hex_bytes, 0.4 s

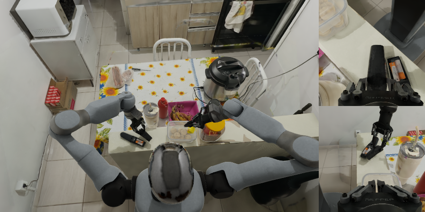R 131 1025 477, -74 67 2, 2 0 100, 5. L -135 1168 503, 23 95 -21, -67 0 -74, 43. Camera 1229, -2 86 51, 100 2 0

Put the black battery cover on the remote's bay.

800800800800800800F5777A8397CF84781272CAFE
